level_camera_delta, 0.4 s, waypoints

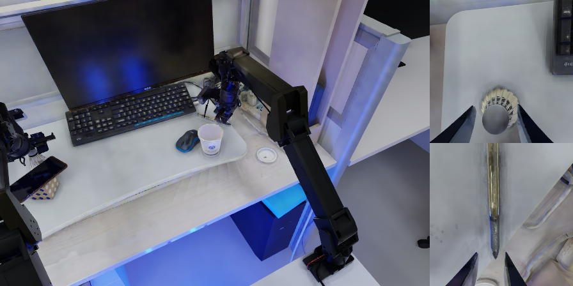R 38 655 751, -6 99 11, 46 -7 89, 27. L -532 614 562, -25 79 56, 91 -1 42, 45. Camera 688, 0 72 70, 100 0 0

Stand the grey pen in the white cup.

R497525505500499501495 L500500500500500500501
